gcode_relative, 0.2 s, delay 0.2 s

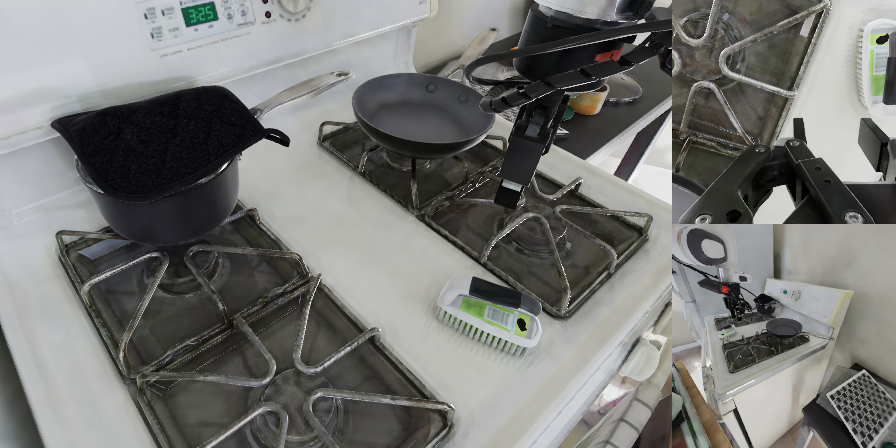R 384 108 134, 0 6 -100, -11 99 6, 44. Camera 332 509 420, 39 -60 -69, -82 -57 3

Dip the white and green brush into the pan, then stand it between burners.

G91 G1 X-5.1 Y14.6 Z-2.7 A-0.1 B0.1 C0.1 S44.5
